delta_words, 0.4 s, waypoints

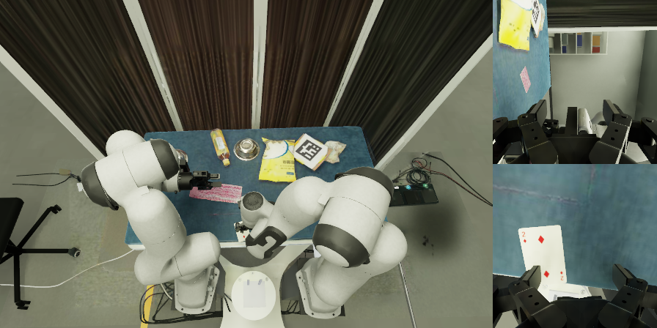R 25 1152 311, 2 100 -1, 98 -2 21, 85. L -120 1002 470, 100 0 2, 0 -100 0, 68. Camera 1189, 0 88 48, 100 0 0

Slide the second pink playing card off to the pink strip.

R right 17 down 24 away 15 tipaway 1 ccw 9 tipleft 1 L right 0 ccw 1 open 1
